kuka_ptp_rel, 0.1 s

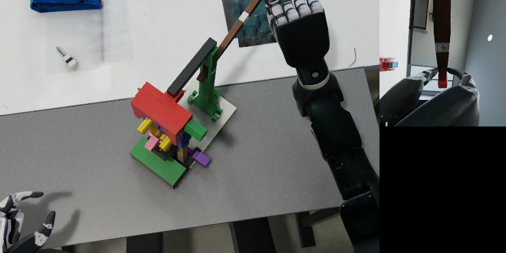R joints -45 -18 17 39 -74 -2 -62, 617 -146 254, 95 31 9, -14 12 98, 16, tips 19 95 171, 20 132 188, 2 93 123, -16 98 125, -34 101 121. L joints 16 34 5 -23 -3 -13 1, 318 250 156, 47 -88 -8, 76 36 53, 30, tips 11 91 169, 14 141 181, 20 94 118, 37 92 111, 53 94 119. Camera 182 26 1018, 27 -3 -96, -11 -99 0

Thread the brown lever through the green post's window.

R: PTP_REL {A1 0.23, A2 0.11, A3 0.03, A4 -0.49, A5 -0.12, A6 0.19, A7 0.24}
R: GRIP(0.0)
L: GRIP(33.9)
